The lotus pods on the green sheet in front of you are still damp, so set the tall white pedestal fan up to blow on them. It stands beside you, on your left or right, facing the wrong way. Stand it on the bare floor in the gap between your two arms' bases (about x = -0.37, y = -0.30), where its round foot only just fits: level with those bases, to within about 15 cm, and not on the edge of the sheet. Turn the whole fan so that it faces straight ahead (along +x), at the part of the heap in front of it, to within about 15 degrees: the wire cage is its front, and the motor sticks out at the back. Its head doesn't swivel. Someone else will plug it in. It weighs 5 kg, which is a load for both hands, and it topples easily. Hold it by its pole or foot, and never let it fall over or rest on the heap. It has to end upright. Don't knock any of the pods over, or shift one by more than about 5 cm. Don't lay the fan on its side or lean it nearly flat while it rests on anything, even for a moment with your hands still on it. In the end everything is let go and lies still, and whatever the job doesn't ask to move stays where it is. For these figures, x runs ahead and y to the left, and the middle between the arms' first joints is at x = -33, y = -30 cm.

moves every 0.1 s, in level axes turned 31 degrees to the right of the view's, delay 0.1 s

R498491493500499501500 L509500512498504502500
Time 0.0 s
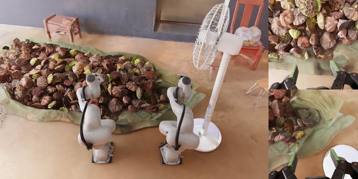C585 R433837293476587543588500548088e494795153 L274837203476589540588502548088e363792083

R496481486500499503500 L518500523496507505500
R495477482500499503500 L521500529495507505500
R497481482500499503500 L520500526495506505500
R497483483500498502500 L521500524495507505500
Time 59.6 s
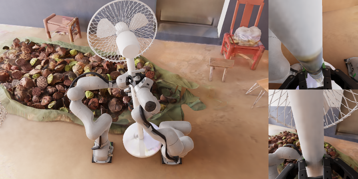C585 R381716170425515564563489577037e492808142 L395820174552557436417516447040e263805151

R479399666500514518490e441436528 L464381613448489482490
R475389687498516519490e434430528 L461369622444487480490e509529570
R468372717497519522490e431417534 L462353637439483476490e515512563
R453374748492522520490e424408534 L464369643444482478463e516510562
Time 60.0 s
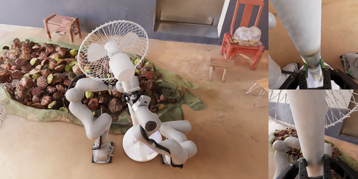C585 R387719154420512559558488581037e499814142 L395819169548560436415516450028e263804150

R456387730497521516490e425419529 L462385637444485480472e516510563
R465396708497523517490e425430523 L462389626436487481479e516512570
R457398724495526517490e420428521 L459427616451494486486e515512565
R452399730494527516490e418426521 L479477557478500496495e512504536
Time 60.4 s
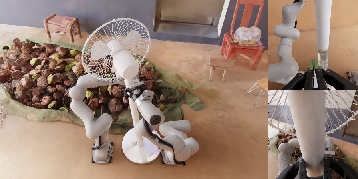C585 R390715151417510554553488584036e500810145 L384790202565516426424505435000e265805157

R445404739494528513490e415424520 L502504504496501502500
R448407723495528514490e416426520 L501516492500499504500
R448412718497528512490e416429519 L495516502498499502500
R446413728494530513490e414429517 L497515503
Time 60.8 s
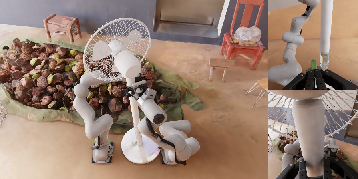C585 R394711145413506549548486587037e501809146 L384787203565515426425504434000e267805164

R429417764489536511464e405424514 L501515501498501502500
R434421743493533511465e409428515 L499510502
R443422732494534512464e412433513 L497505501
R440426729495534511464e413434513 L498503500
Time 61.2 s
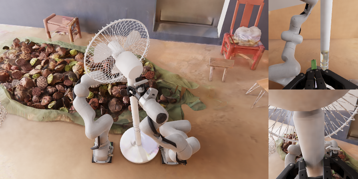C585 R391709152413508549548488587036e501808147 L384790203565515425424502435000e267806164

R439428737493535511490e412433513 L501502499
R437431734495535510490e412434512
R440432721494533511490e415436514
R442436709496532510490e418438514
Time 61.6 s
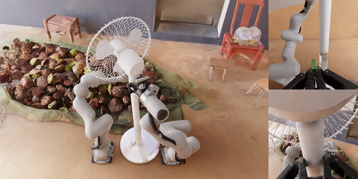C585 R388706164415510552551492585036e500807147 L385791203564515425424502435000e267806164

R451437693497531510490e424441515
R450440693497531510490e424442515
R438444717494535508463e416438513
R436447704496533507465e418440512
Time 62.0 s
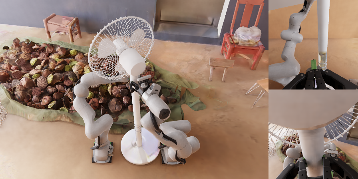C585 R388704170416510553553494585037e500807147 L385791203565515425424502435000e267806164

R454447668499529509464e431448514
R461452651501527508464e437454513
R462454659499529507464e437452515
R443456686497531505462e426444514
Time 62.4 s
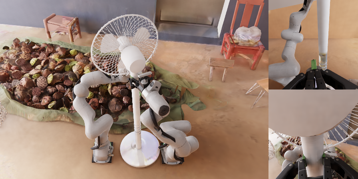C585 R394701161413504550550494587038e497805147 L385791203565515425424502435000e267806164

R430459701495534504463e419440513
R437463682497530503465e427444515
R453463663498527504464e439449518
R458466650500525504464e443454517
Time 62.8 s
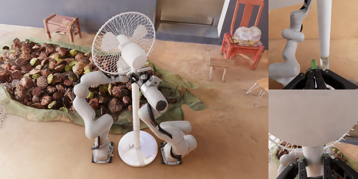C585 R384698178418506557557497582036e494803146 L385791203565515425424502435000e267806164

R468473633500524503465e450461515
R464473646499524502463e447457516
R453473666497527501463e440450518
R461478648497524500465e447456517
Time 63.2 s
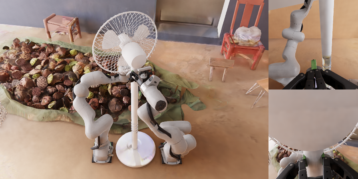C585 R385696167416500554554496584036e493803146 L385791203565515425424502435000e267806164

R464479677494528498464e446450521
R443484701491529495465e438441523
R446484687493528496490e440447520
R460488676495529497490e447455518
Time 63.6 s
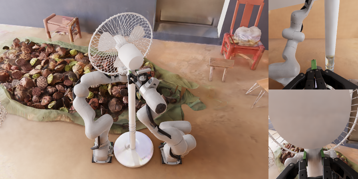C585 R386694169417499556556498583036e492802146 L385791203565515425424502435000e267806164

R462490666495525496490e450458517
R466497657495525495490e455462516
R465498655495524496490e455464515
R470502662496524495490e462468514
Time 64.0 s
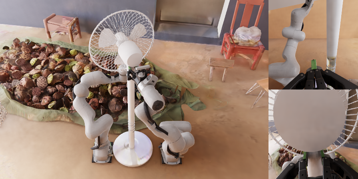C585 R384690171419498558558499581035e489799147 L385791203565515425424502435000e267806164

R469503658495522495490e463469514
R473516607496515492490e474476513
R474518625496519491490e470475512
R470519636494520490490e467474512
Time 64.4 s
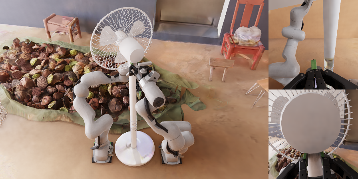C585 R384686174419494558558500582031e489799147 L385791203565515425424502435000e267806164

R464520660492525491473e462470513
R452518705492533489480e452464513
R440519715490534489485e446460513
R428521744488539488500e438457512
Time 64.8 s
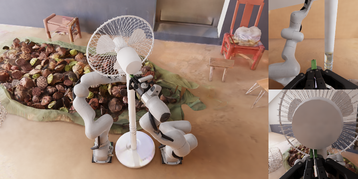C585 R395687156414491550550497587000e492801147 L385791203564515425424502435000e267806164

R424519717489533490500e438456512
R459520603494516493500e468473513
R462542626488521489500e474477512
R468505556498505499500 L501499484500504501500
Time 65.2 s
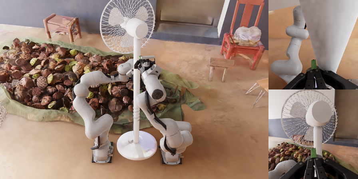C585 R374688214431501572572500569000e484796148 L382791205565514425424502435000e267806164

R508514486498501497500 L511499491
R510525493496502495500e506507494 L503499508500497499500
R494517522496502497500e496496503 L493502504
R493514521497502498500e494495503 L499501502
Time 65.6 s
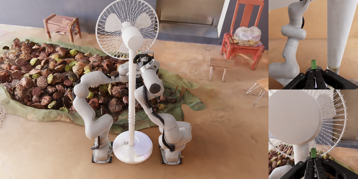C585 R376689210430503572572500570000e481793149 L384791203564514425424502435000e267806164

R500510500e498501499 L503500499
R499510499e498500499
R500506512498502498500e495495503
R498502506e496495504
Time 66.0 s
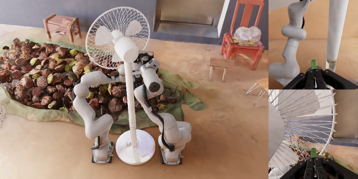C585 R377691212432504573573500568000e480793149 L385791203564515425424502435000e267806164

R497501494
R498502494
R500503499
R499502498
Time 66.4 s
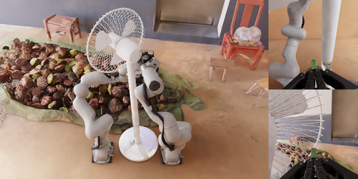C585 R377691211432504573573500569000e480792150 L385791203564515425424502435000e267806164

R499502497
R499502497
R499502497
R499502497
R499502497
R499502497
R499502497
R501502498
R502502499
R505502501
R508503502
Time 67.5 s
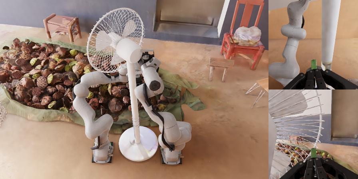C585 R377691212432505573573500568000e481792150 L385791203564515425424502435000e267806164

R509503502
R509502502
R508501502
R508501503
